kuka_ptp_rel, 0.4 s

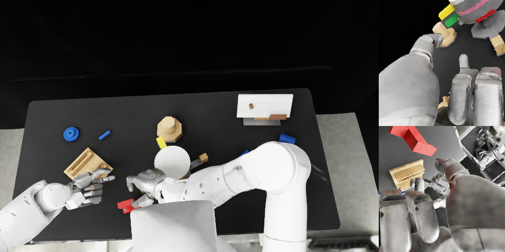R joints 122 -9 -42 115 -39 -36 -30, 326 140 162, -14 49 -86, -99 -10 10, 30, tips -55 -72 198, -52 -112 197, -30 -76 98, -10 -80 91, 9 -86 81. L joints 105 -73 -41 101 36 2 -29, 408 218 146, 30 -96 -2, -16 -3 -99, 41, tips -48 71 195, -48 121 195, -25 80 97, -5 82 92, 13 87 82. Camera 69 -34 1240, 41 -3 -91, -10 -99 -2

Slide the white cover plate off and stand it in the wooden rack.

R: PTP_REL {A1 1.83, A2 0.97, A3 -1.24, A4 0.28, A5 2.58, A6 -0.96, A7 1.82}
L: GRIP(43.6)
